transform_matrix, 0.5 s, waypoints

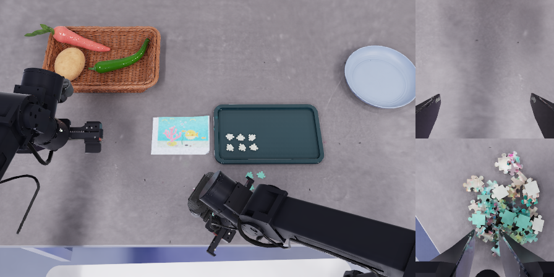R 178 -47 36, 19 25 -95, 84 -54 3, 23. L 312 264 139, 24 0 -97, -1 -100 0, 87. Camera -4 -3 848, 41 -2 -91, -3 -100 1
right matrix: 0.504 0.842 0.192 0.178 0.806 -0.539 0.246 -0.047 0.310 0.031 -0.950 0.036; gripper: 0.023
left matrix: 0.972 -0.011 0.235 0.312 -0.011 -1.000 -0.001 0.264 0.235 -0.001 -0.972 0.139; gripper: 0.087

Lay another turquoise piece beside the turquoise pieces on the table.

right matrix: 0.522 0.819 0.237 0.171 0.775 -0.572 0.268 -0.035 0.355 0.044 -0.934 0.039; gripper: 0.024
left matrix: 0.972 -0.011 0.236 0.312 -0.011 -1.000 0.000 0.264 0.236 -0.003 -0.972 0.139; gripper: 0.088
